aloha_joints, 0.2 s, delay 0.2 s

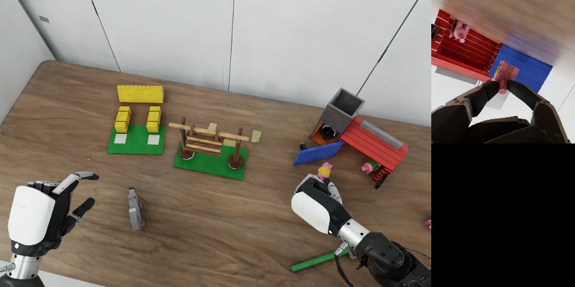R joints -36 -55 70 1 -123 10 -8, 502 -229 59, 96 -21 -18, 11 89 -44, 8, tips -6 142 175, -4 169 169, -12 129 110, -34 125 105, -51 127 109. L joints 24 21 4 -42 55 4 2, 327 247 165, 64 -48 -60, 64 -11 76, 45, tips 55 123 171, 51 189 164, 41 132 105, 62 129 97, 78 128 96. Camera 169 -42 764, 46 10 -88, 22 -98 0
[0.418, 0.374, 0.068, -0.729, 0.967, 0.062, 0.031, 0.45, 0.055, 0.123, 0.171, 0.051, 0.189, 0.164, 0.041, 0.132, 0.105, 0.062, 0.129, 0.097, 0.078, 0.128, 0.096, -0.626, -0.959, 1.215, 0.017, -2.149, 0.167, -0.140, 0.08, -0.006, 0.142, 0.175, -0.004, 0.169, 0.169, -0.012, 0.129, 0.110, -0.034, 0.125, 0.105, -0.051, 0.127, 0.109]

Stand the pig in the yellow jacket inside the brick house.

[0.418, 0.374, 0.068, -0.729, 0.967, 0.062, 0.031, 0.49, 0.055, 0.123, 0.171, 0.051, 0.189, 0.164, 0.041, 0.132, 0.105, 0.062, 0.129, 0.097, 0.078, 0.128, 0.096, -0.627, -0.963, 1.180, 0.134, -2.110, 0.154, -0.248, 0.00, -0.006, 0.141, 0.175, -0.004, 0.169, 0.169, -0.012, 0.129, 0.110, -0.034, 0.125, 0.105, -0.051, 0.127, 0.109]
